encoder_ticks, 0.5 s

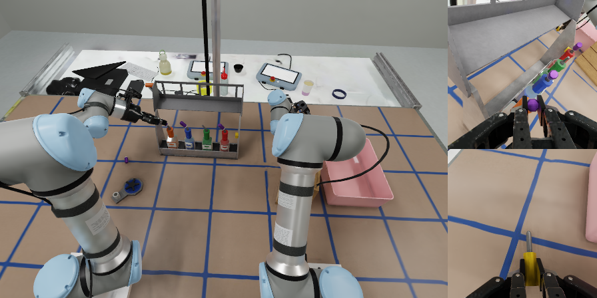R joints 87 -46 83 -142 -123 66, 756 -437 46, 16 -55 -82, -96 -28 0, 18. L joints -71 -106 -109 -53 37 58, 626 222 208, 27 -75 -60, -72 -57 40, 16. Camera -110 -63 949, 63 1 -78, 4 -100 1
3033,1526,2993,427,643,2797,18,1236,842,809,1443,2470,2708,16

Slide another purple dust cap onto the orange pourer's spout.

3033,1526,2993,427,643,2797,0,1233,836,804,1457,2471,2701,0
